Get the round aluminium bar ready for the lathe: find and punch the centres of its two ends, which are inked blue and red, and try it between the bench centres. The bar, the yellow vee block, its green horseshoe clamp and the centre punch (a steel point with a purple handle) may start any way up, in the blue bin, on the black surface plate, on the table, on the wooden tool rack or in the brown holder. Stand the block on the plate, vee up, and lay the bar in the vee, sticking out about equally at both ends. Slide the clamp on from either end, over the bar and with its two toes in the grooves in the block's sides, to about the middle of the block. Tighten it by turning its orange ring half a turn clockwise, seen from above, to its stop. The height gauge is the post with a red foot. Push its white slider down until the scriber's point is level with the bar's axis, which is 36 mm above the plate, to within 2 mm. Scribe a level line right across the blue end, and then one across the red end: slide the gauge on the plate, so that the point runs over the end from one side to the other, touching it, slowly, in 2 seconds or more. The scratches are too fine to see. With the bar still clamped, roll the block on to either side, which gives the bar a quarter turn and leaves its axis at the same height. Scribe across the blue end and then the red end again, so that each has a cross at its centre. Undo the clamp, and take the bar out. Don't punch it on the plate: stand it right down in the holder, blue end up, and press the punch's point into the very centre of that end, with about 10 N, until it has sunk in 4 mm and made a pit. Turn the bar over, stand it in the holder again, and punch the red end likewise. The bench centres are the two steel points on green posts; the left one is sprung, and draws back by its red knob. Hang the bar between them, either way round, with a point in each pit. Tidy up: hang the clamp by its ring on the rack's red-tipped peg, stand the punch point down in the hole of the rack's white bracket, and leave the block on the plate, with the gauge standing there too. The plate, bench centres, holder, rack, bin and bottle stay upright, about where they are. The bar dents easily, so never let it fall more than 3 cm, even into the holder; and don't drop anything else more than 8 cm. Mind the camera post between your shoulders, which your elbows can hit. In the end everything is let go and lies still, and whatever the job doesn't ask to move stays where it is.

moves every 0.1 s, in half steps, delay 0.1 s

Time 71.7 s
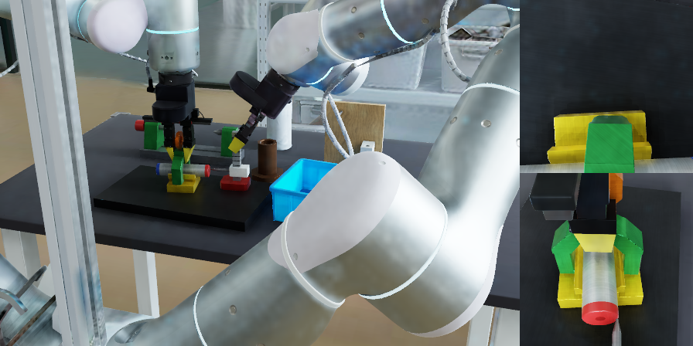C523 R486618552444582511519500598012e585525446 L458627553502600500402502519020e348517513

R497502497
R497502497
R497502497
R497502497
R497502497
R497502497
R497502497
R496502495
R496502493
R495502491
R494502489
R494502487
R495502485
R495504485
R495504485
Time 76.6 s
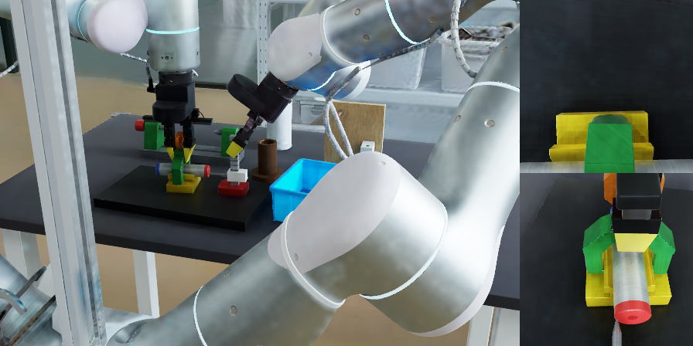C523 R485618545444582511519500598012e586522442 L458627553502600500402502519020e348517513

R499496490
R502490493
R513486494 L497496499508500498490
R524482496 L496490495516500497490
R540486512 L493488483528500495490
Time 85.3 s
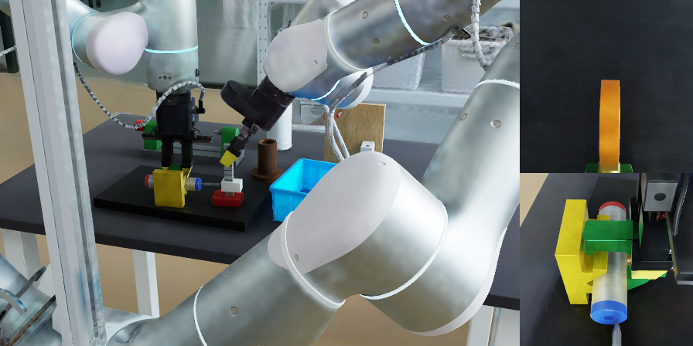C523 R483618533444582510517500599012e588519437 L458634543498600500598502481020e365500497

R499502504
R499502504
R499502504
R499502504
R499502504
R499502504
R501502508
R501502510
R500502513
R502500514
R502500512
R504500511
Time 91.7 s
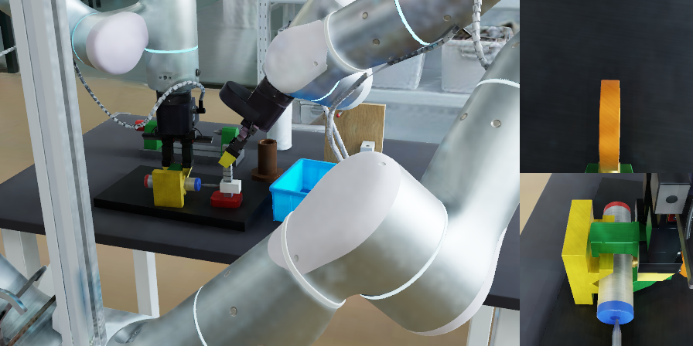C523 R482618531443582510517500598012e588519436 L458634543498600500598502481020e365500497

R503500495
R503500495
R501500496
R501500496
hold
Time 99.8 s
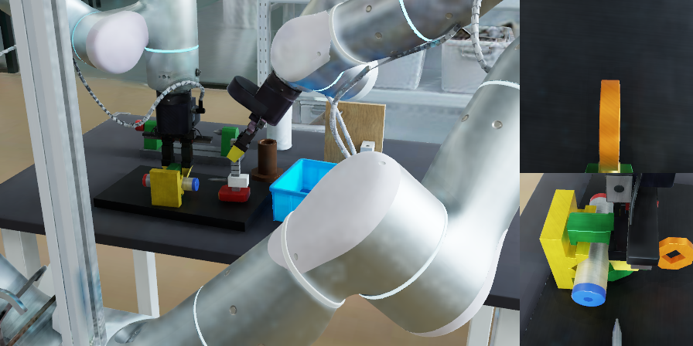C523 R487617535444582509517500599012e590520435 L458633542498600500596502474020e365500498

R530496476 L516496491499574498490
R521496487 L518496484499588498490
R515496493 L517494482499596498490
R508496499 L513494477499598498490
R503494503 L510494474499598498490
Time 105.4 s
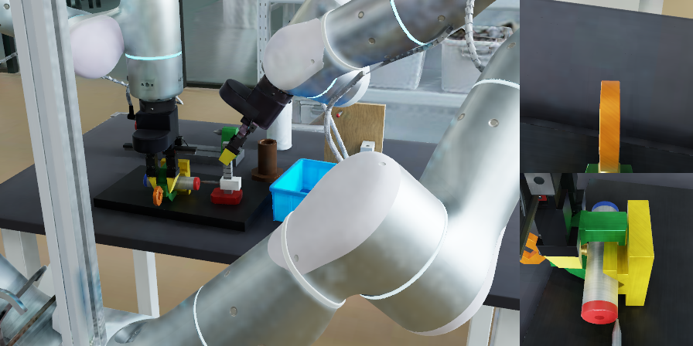C523 R482618535444582510518500598012e587520438 L452634531502600501402502519020e344511507

R494500496
R494500496
R494500496
R494500496
R494500496
R494500496
R501500496
R506500494
R506500492
R503500491
R495500491
R490500495
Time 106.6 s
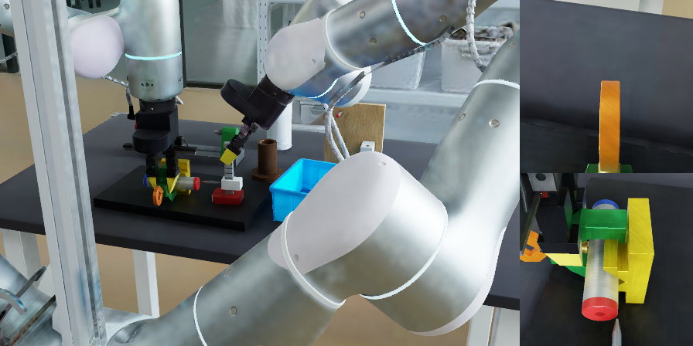C523 R483618535444582510518500598012e588520438 L452634531502600501402502519020e344511507

R488500495
R488500495
R492500496
R494500496
R494500496
R494500496
R494500496
R494500496
R494500496
R494500496
R494500494
R492500490
R492500488
R492500488
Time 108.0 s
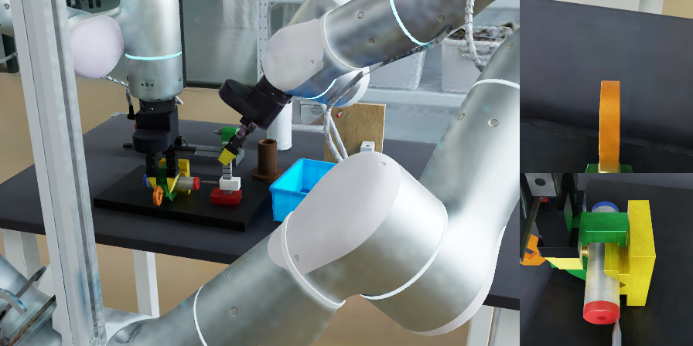C523 R482618535444582510518500598012e587520438 L452634531502600501402502519020e344511507

R491500486
R491500484
R491500484
R491500484
R493500483
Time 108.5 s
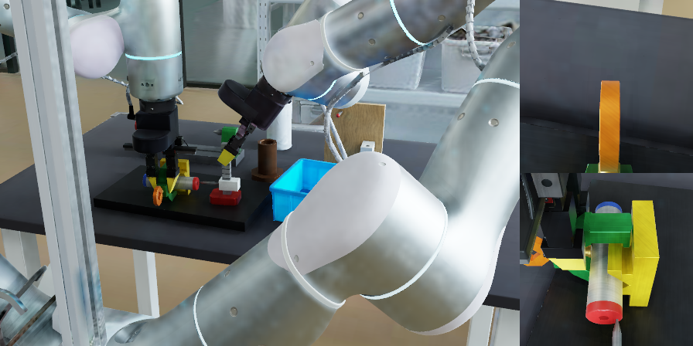C523 R482618534444582511518500598012e587519438 L452634531502600501402502519020e344511507

R493500483
R491500484
R491500484
R493500483
R493500483
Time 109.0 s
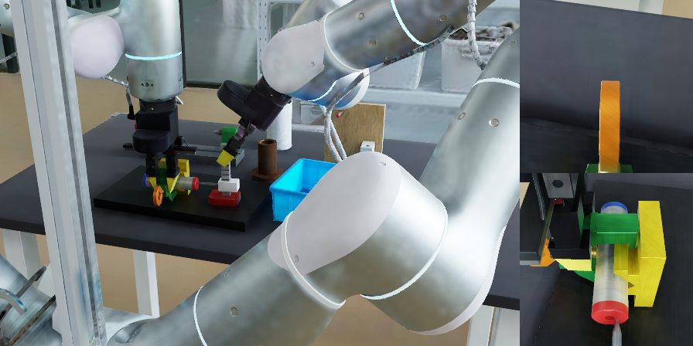C523 R481618533444582511518500598012e587519438 L452634531502600501402502519020e344511507

R491500486
R491500486
R493500485
R493500483
R493500483
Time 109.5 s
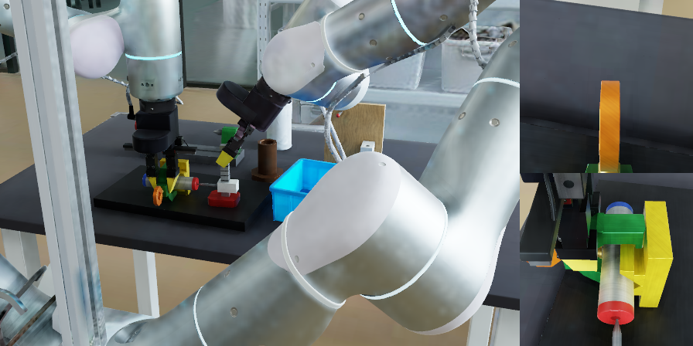C523 R481618532444582511518500598012e587519437 L452634531502600501402502519020e344511507

R491500484
R491500484
R493500485
R493500485
R493500485
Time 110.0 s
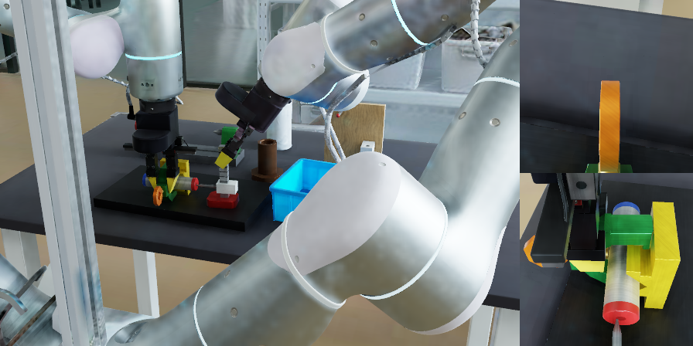C523 R481618531444582511518500598012e587518437 L452634531502600501402502519020e344511507

R493500483
R493500483
R493500485
R493500485
R494500487
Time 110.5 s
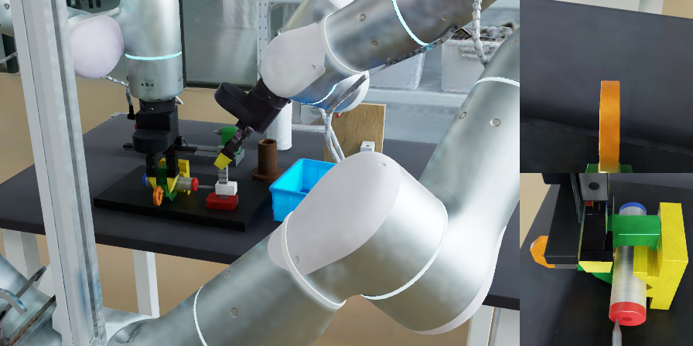C523 R480618530444582510518500598012e587518436 L452634531502600501402502519020e344511507

R494500489
R495500491
R495500491
R495500491
R495500491
R496500495
R496500495
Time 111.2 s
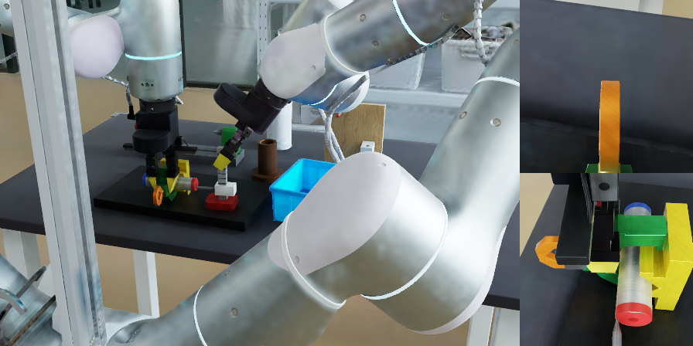C523 R480618529444582510518500598012e588518436 L452634531502600501402502519020e344511507

R497500497
R499494496
R501488496
R511484494 L499498498502500499514
R522482497 L500496500506500498500
R523488488 L498496501530500495500
R520496479 L497494505550500492492
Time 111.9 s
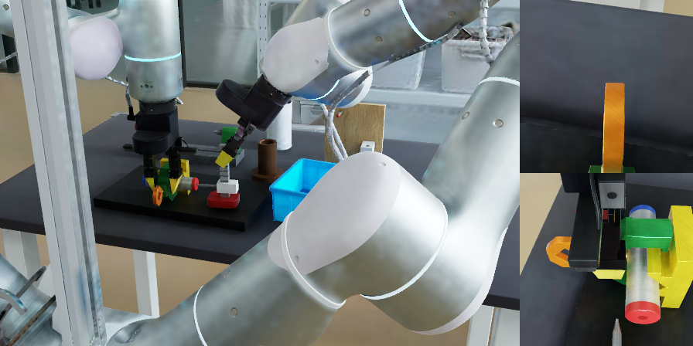C523 R482616527444582510517500599012e589517433 L453634532504600506402502518031e344510506

R521500462 L495496491558506492491
R526502450 L498496492562506490494
R519508467 L497496490554504493500
R510516486 L501496489549506495500
R506512498500500500525 L501496491527506498476
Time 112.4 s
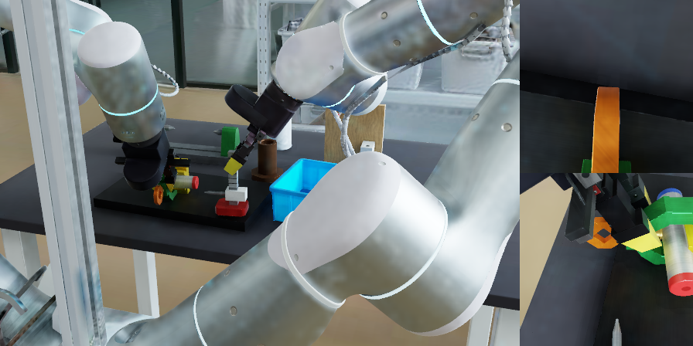C523 R486617519443582510517500598012e593516426 L452633534512583555402503518024e348501497

R504508499500500500525 L502500487507506502477
R503502501500500500518 L498498501501500502481
R502504499 L499498503501500502481
R504504499 L498498501500498500481
R504504499 L499498503
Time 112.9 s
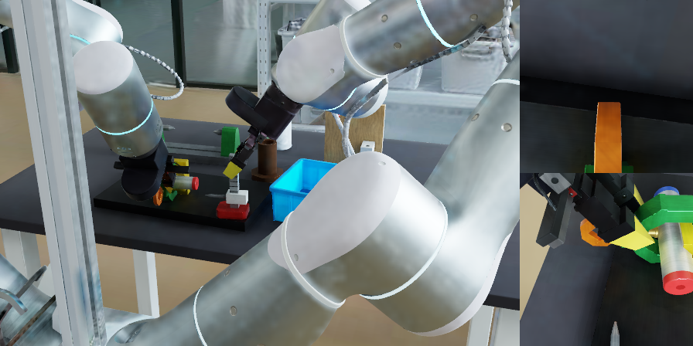C523 R486618519443582510517499599034e593516427 L452633532513579560402501521020e352499495

L501498502
L501494504492500501490
L502488506484500503490
L499480517468496504490
L500474525456496506490
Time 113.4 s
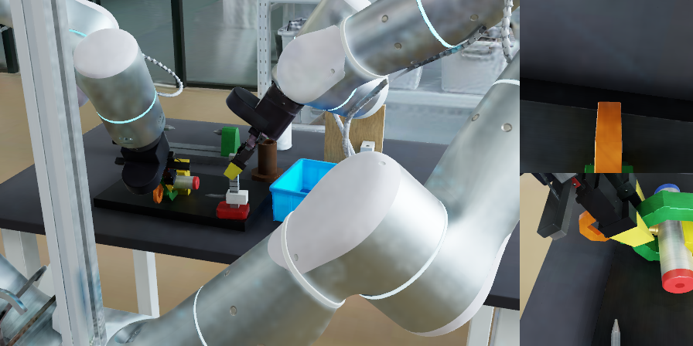C523 R486618519443582510517500599034e593516427 L453632531512585552403500522020e350500496

L501470542446492507490
L501472548440492509490
L507476553437492508490
L511480553436494510490
L513486555436494510490
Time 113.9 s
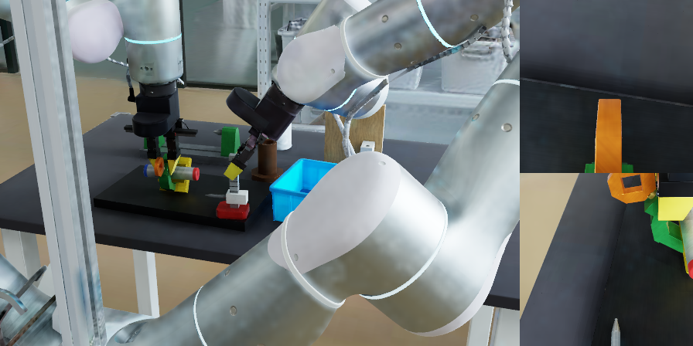C523 R486618519443582510517500599034e593516427 L452625537501600501402501521020e345508504

L519490557438494510490
L519498559440494509490
L522504560442496508490
L522512556450496508504
L524518555458494507500
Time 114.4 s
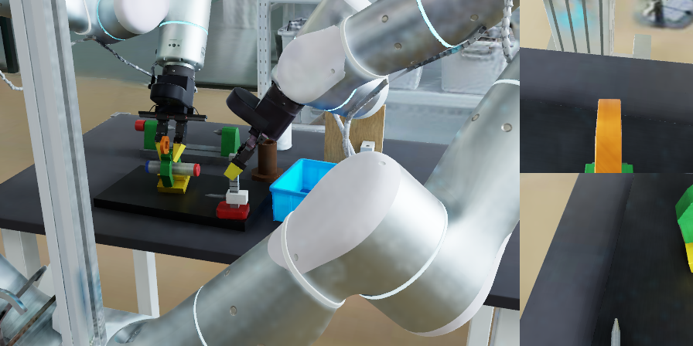C523 R486618519443582510517500599034e593516427 L453623546490584447402501520020e360525520

L519518544472496505508
L517520539484496503500
L510514524494498500509
L509510514
L504504505
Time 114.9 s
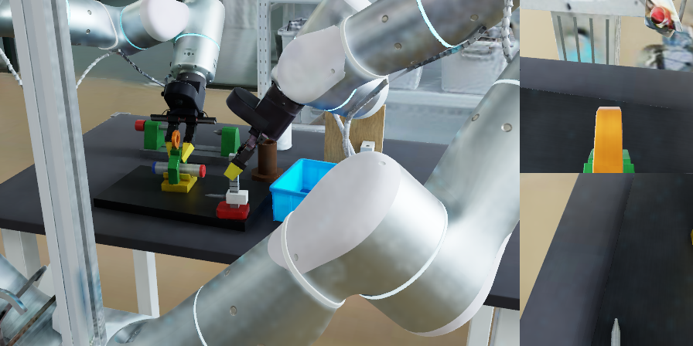C523 R486618519443582510517500599034e593516427 L456626553489572432402502518020e374540528

hold
hold
hold
L500502500500500500524
L500502500500500500524
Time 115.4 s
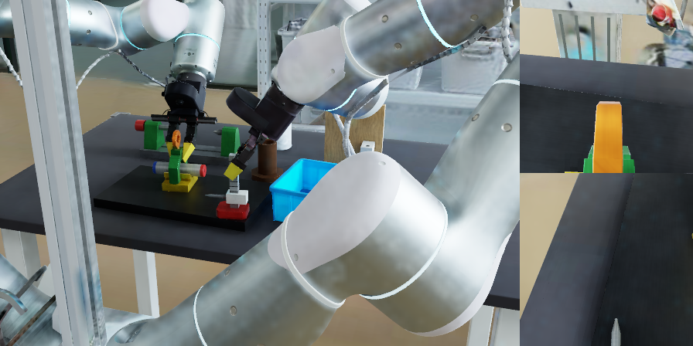C523 R486618519443582510517500599034e593516427 L456626554489572432402502518025e374540528

L500500500500500500514
hold
hold
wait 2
R502490499 L500488500508500499500
R506482498 L501478502518500496500
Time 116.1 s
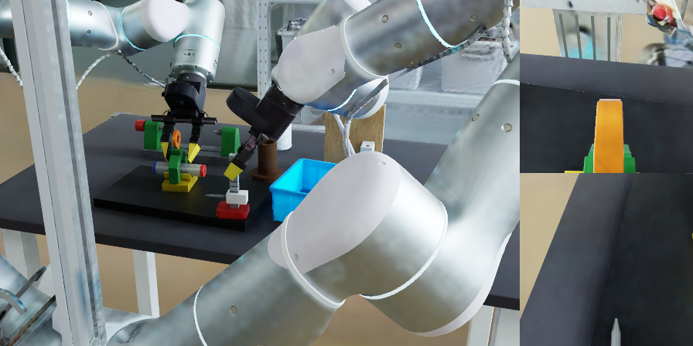C523 R486618519444582510517500599034e593516426 L456627554489573433402502518043e373539527

R509464501 L497448499534500493500
R512452505 L497424497546500492500
R518434509 L494426489530504495500
R521420514 L496444487508504498500
R512422525487530500523 L496462495
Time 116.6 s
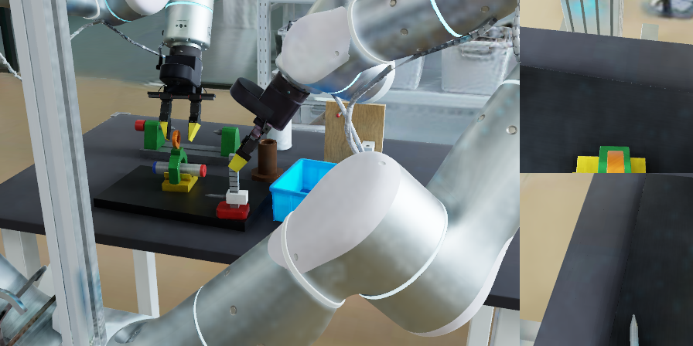C523 R489611516444583507516502599034e594514421 L457615555493588453402502518043e363524519

R501432535467558496523 L496458499
R480450542464564493513 L490448509510472511500
R468460550468564492500 L485444518520444523500
R461476548468562492500 L466452524523438524500
R459482549468562492500 L454464526520438523500
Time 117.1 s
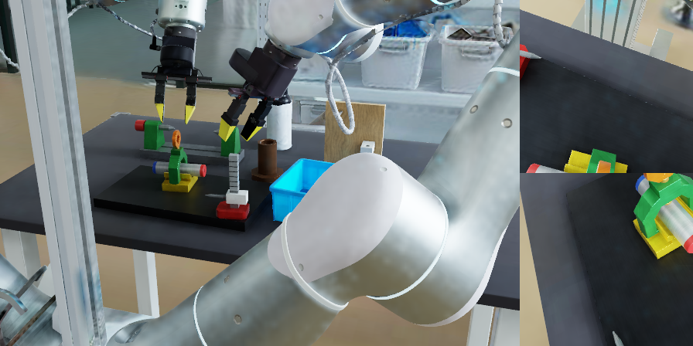C523 R487601522452587508565529571057e587508421 L455605556495591458401490491043e360518515

R459484549470564491500 L446476528519436521500
R459486549472564490500 L444480529519436521500
R459488547474566490500 L443482527517436520500
R457490550475568489500e402466536 L446484528518436517500
R457490550477568488500e397468531 L444488529518434515500
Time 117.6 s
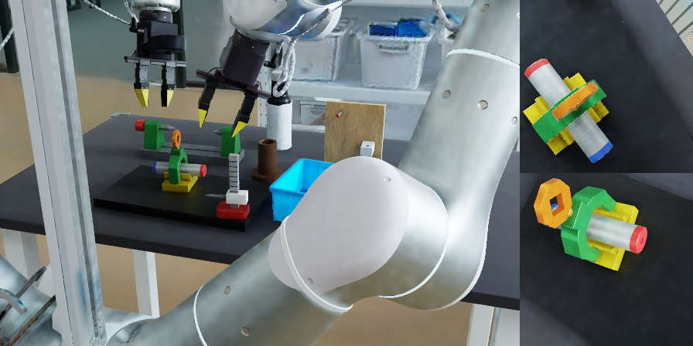C523 R479601530464593506593536507057e570501430 L444600564498596473428479434043e352509506

R457490550479568486500 L442490527515432514500
R455488550481568487500 L442490527514432512500
R455490550484570488500 L442492529516434510500
R455490550486570488500 L444490529515434508500
R457492550487570485500 L443492527515432506500
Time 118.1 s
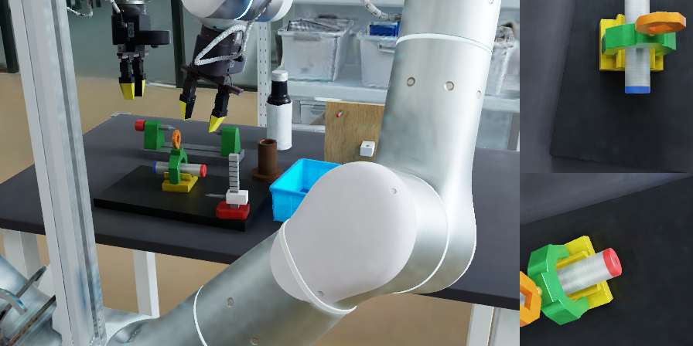C523 R470601539478597504577520439057e546496437 L432598572500599486485487402043e343503498

R455490550489570485500 L443492527514432504500
R453490551491572486500 L443492525513430502500
R453488551493572485500 L443492527513430500500
R455490550495572485500 L443492527512432498500
R459488547499562485500 L449492523510442497500
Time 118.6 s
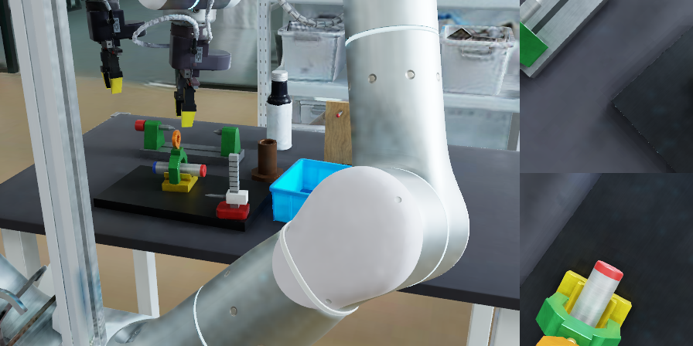C523 R461602547492600500520502402057e522496441 L420596581503600500549499413043e336499490

R464488543502550487500 L456492519507452496500
R471488535501536491500 L468494512505464496500
R476488529503526495500 L475494508504474499500
R483488520504514499500e468508500 L489496504502488499500
R491490511 L496498501
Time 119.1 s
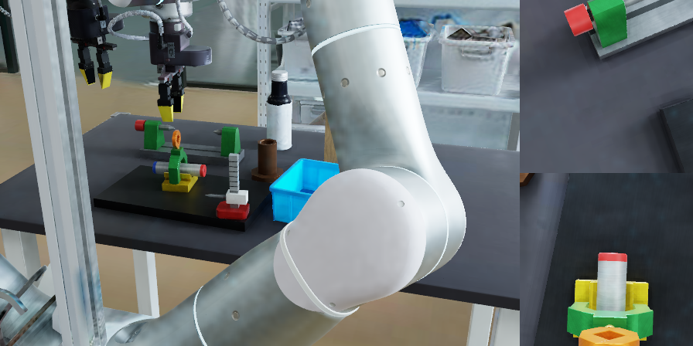C523 R455601553501600500482500402057e506500444 L412594585504600507577501436043e332498486

R494490508
R494490508
R494490506
R494490506
R496492506
R497496503
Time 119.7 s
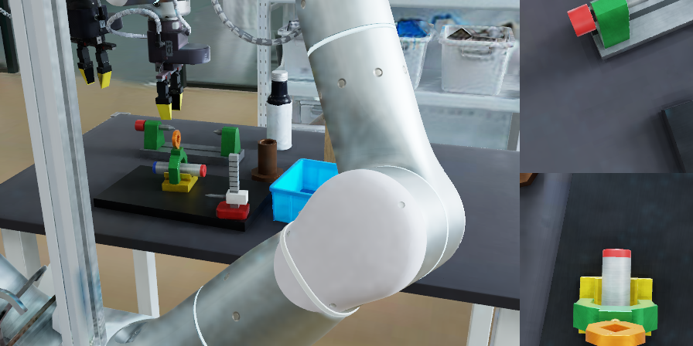C523 R454600554501600501482501402057e504500443 L411594585504600507577501436043e332498485

hold
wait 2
R504512499
R508524498
R518548490
R524566484
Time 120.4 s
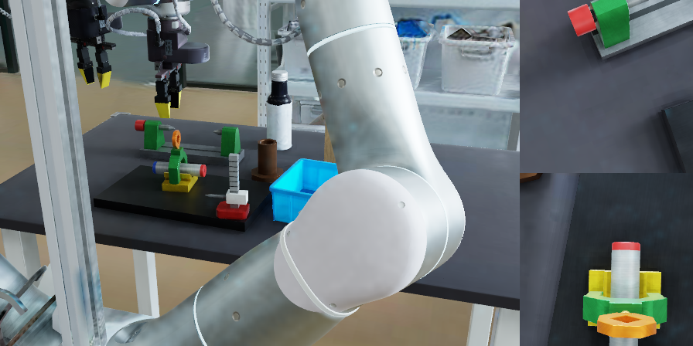C523 R454601556499600503482503402057e504500443 L411594585504600507577501436043e331498485

R522566482495502497500
R516558484495502497500
R509546489
R508540491
R508532491
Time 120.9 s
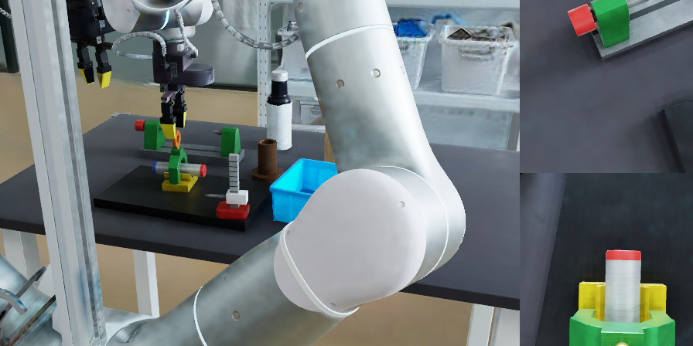C523 R456611555500600503482503402057e503502445 L411594585504600507577501436043e331498485

R508528491
R506520492
R506514492
R506512492497500499460
R506510492497500499460
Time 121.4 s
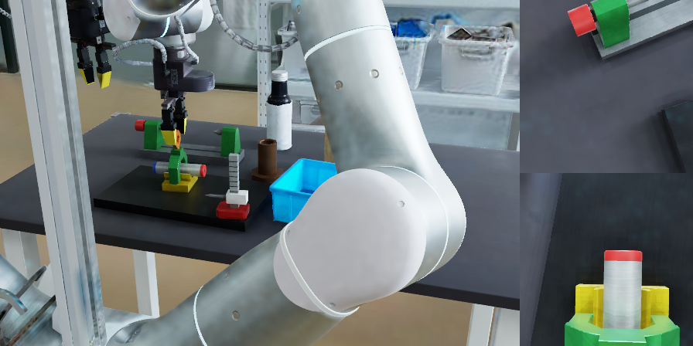C523 R456614554500600502482502402050e502503446 L411594585504600507577501436043e331498485

R506508494497500499460
R504506494497500499465
R504506494497500499465
R504506494497500499465
R503506497
R503506497
R503506497
R503506497
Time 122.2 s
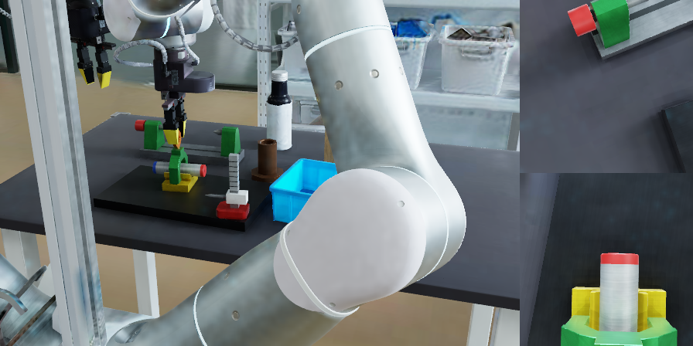C523 R456614554500600502482502402036e503503446 L411594585504600507577501436043e331498485

R503506497
R503506497
R503506497
R503506497
R503506497499456498490
R503506497499412498490
R502508493496404501490
R502510493497404503490
R502510493496404501490
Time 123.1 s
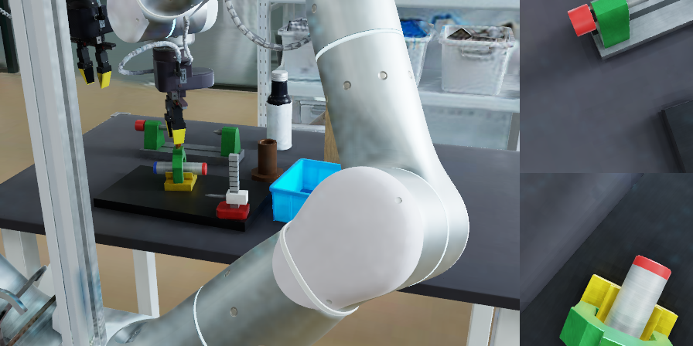C523 R457614554501600503543502410036e510504449 L411594585504600507577501436043e331498485

R499512492496404501490
R499512492496402501490
R500510494496402501490
R499508492496404501490
R499508492496404501490
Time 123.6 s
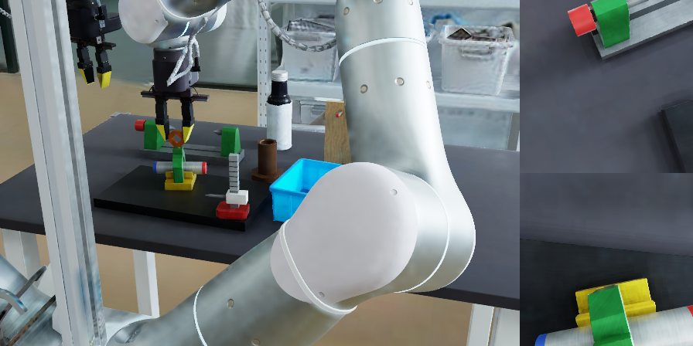C523 R457615555500600503599500483036e522507455 L411594585504600507577501436043e331498485

R498508492496402501490e535518518
R498508492496402501490e531520517
R498506492496404501490
R498506492496404501490
R498506494496402501490
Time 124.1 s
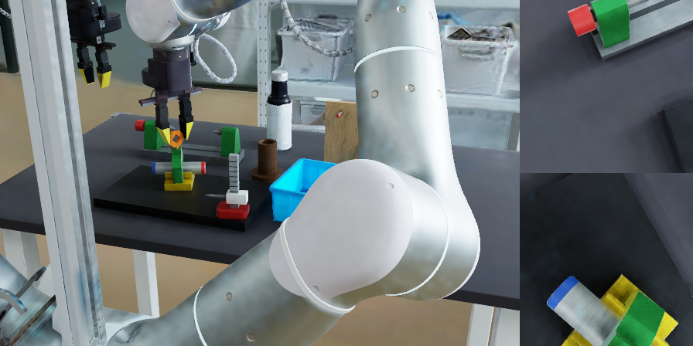C523 R457615555500600502570499571036e531511459 L411594585504600507577501436043e331498485

R498506494496402501490
R497508497498436501490
R497508497498468501490
R499508496498472501490
R501508496498472501490
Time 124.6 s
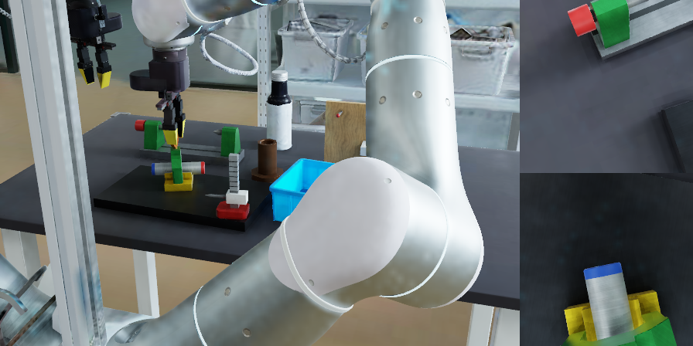C523 R456615555499600501514499599036e538516462 L411594585504600507577501436043e331498485

R501508496497486499490
R501508496e494498500
R501508497
R501508497
R500500500
